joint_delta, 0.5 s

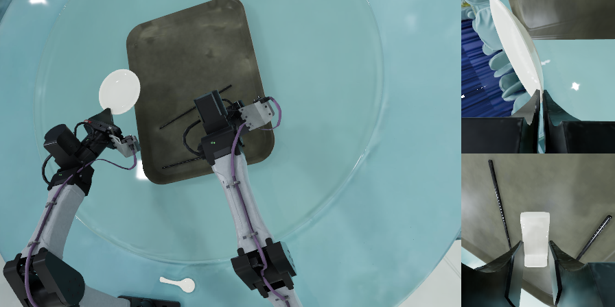R joints 22 138 132 -54 10 83, 539 -3 87, 51 3 -86, -76 -44 -47, 28. L joints 16 116 81 0 28 108, 567 337 116, 83 -25 -50, -48 16 -87, 3. Camera 304 -209 909, 17 22 -96, 4 -98 -21

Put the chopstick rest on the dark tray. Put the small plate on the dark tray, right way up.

R500532410622519513472 L413655677437561546497
